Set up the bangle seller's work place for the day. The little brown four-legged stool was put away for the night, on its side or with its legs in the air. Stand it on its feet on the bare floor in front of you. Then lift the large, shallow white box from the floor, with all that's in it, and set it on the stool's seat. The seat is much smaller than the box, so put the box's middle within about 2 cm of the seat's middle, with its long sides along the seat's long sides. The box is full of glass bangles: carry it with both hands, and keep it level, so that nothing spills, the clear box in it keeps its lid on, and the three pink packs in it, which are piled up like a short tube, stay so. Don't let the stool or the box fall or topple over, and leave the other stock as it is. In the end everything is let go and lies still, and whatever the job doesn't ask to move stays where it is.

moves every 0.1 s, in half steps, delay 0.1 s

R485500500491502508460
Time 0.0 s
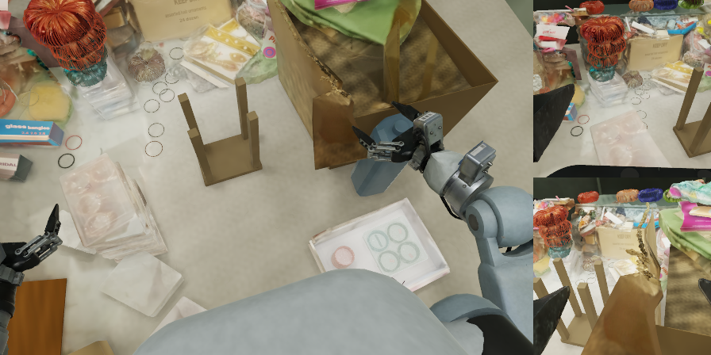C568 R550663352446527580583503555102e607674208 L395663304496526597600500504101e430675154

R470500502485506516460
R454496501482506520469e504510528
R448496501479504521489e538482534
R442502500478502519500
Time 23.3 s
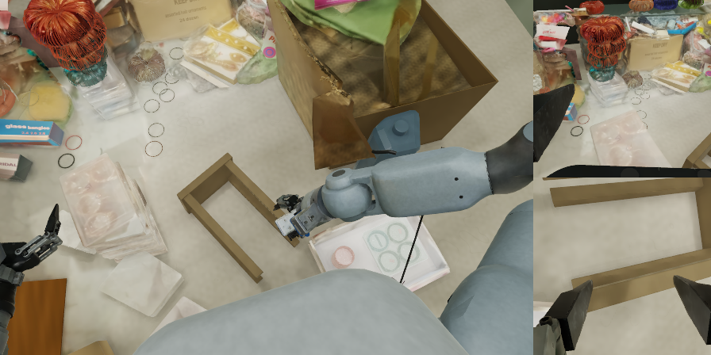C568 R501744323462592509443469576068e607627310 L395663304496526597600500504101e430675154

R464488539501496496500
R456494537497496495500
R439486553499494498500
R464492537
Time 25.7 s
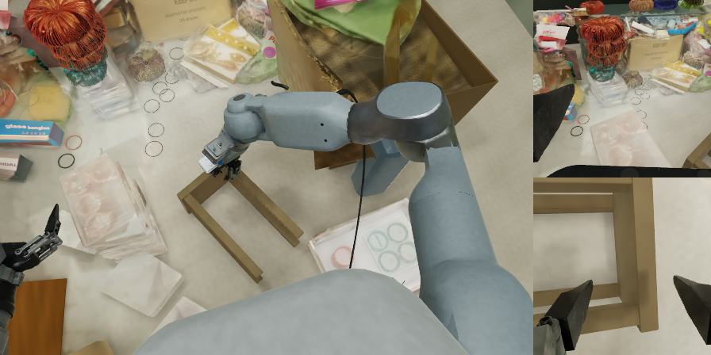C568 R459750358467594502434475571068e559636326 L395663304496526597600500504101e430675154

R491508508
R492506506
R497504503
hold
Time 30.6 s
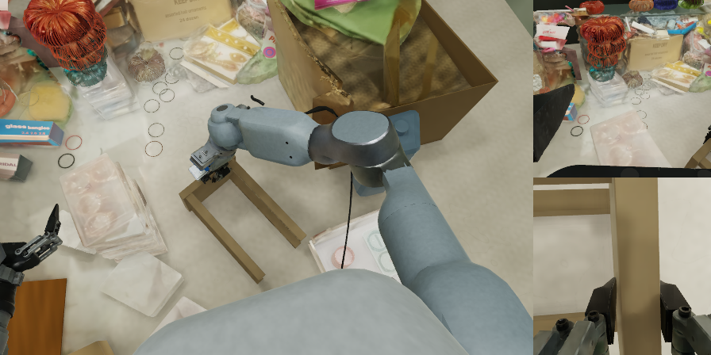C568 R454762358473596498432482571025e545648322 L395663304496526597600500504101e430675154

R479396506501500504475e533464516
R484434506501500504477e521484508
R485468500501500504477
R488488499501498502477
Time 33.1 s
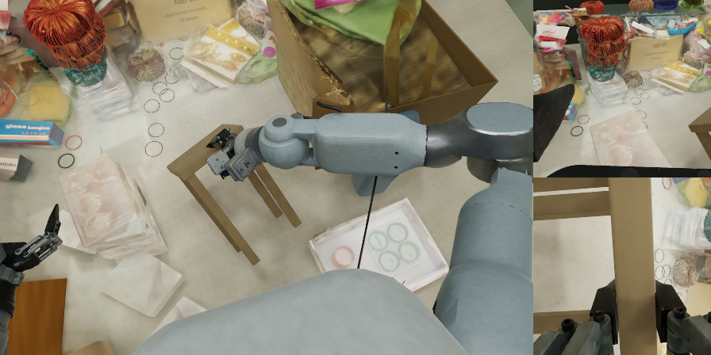C568 R462714356437567539454427551023e595639315 L395663304496526597600500504101e430675154

R508462471530500527490
R510474472530500527490
R511482468528500527490
R509486469528500527490e532544453
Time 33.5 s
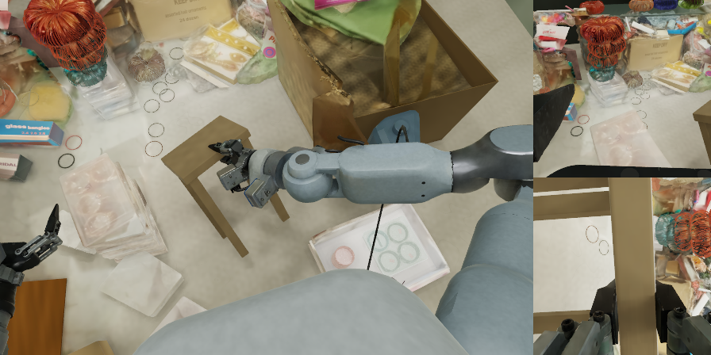C568 R464708352428548550468413537023e603644308 L395663304496526597600500504101e430675154

R506486471530500525490e526550453
R505490474530500527490
R504492478531502528490
R505504483531502528490
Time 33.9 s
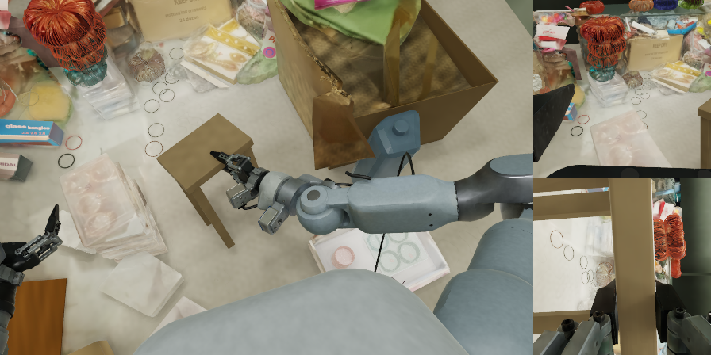C568 R465706347421519559488402514023e606654300 L395663304496526597600500504101e430675154

R502514478530500527490
R501522482520500516490
R503522490510500507490e493538475
R500512494508498507490e497528476
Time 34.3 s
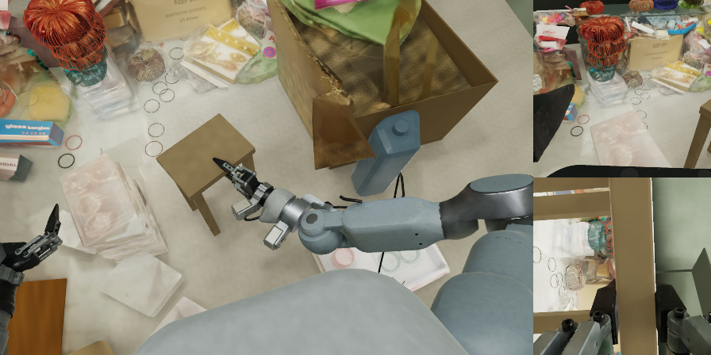C568 R466712344420506560496400504023e604662295 L395663304496526597600500504101e430675154

R499500498508500509490
R497498497508500507490
R495500494507498506490
R497504495507498506490
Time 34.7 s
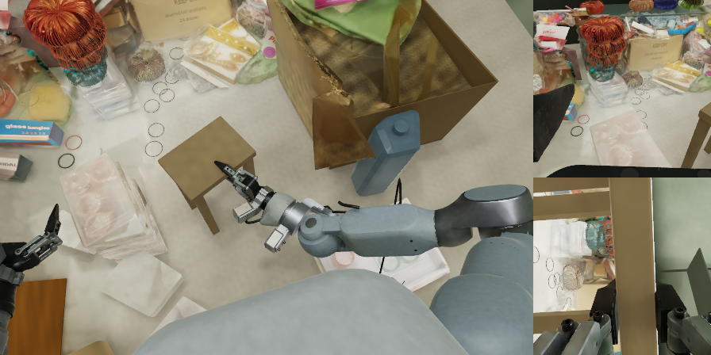C568 R466713345420501560499400501023e603665293 L395663304496526597600500504101e430675154

R500504494505500504490
R500502494e500514485
R500500494e504510487
R500498494
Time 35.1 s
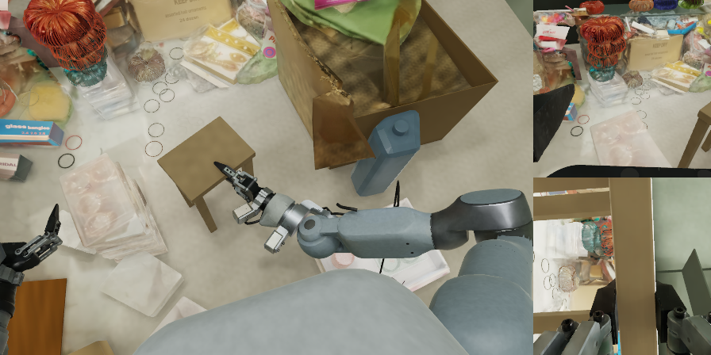C568 R466714345420499560501400500023e602667292 L395663304496526597600500504101e430675154

R500498494
R500498494
R500498494
R499498496
hold
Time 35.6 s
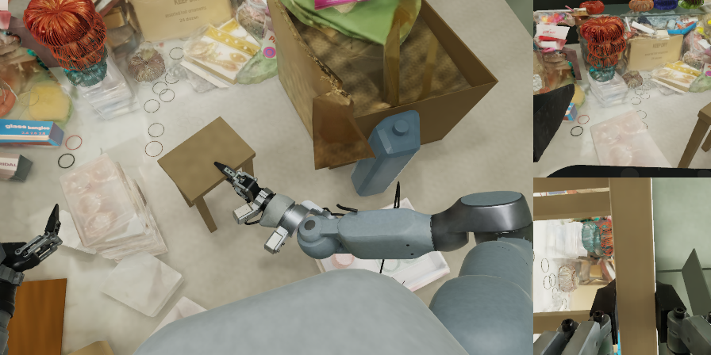C568 R466714344420499560501400499023e602667292 L395663304496526597600500504101e429674153

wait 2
R501498498500498500525 L518510501496510507460
R500498500500500500525 L539520503494520515460
R500500500500500500522 L551530504491528518460e439440472
R502514501499500498507 L555536504488530519472e428432475
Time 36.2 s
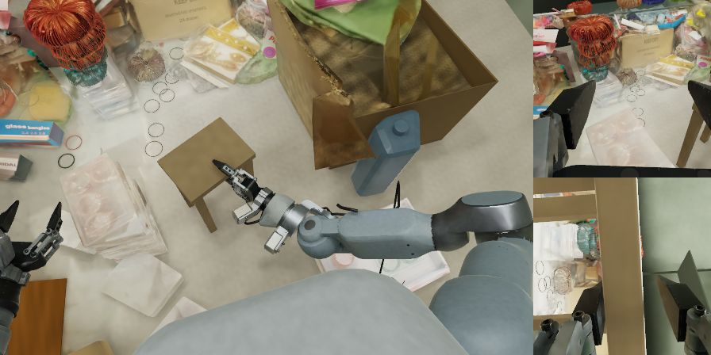C568 R465712344420497560502400498046e602667292 L401665304505528596599509492061e424669152

R504514499 L560540503488532519483
R502510499 L562540501488532519492
R502506499e504508487 L562540501491532518500
R502504501e504510487 L563538504491532518500
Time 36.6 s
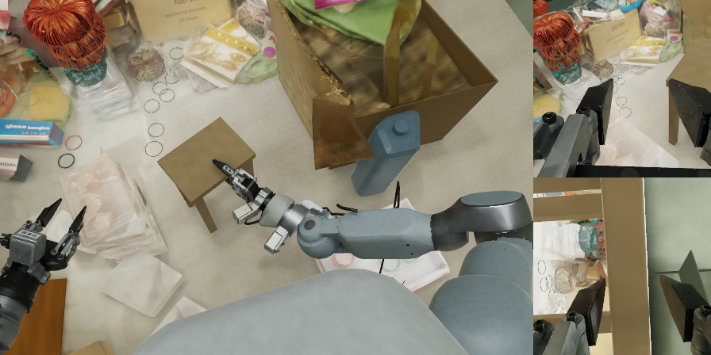C568 R465713344420498560501400498047e604667291 L415673304524538589591522466044e409658151

R525502486 L564540502491532518500e434456518
R542502471 L566538503492532519500e432456526
R533504474 L540528499495520511500
R534504468 L534524499496516507500
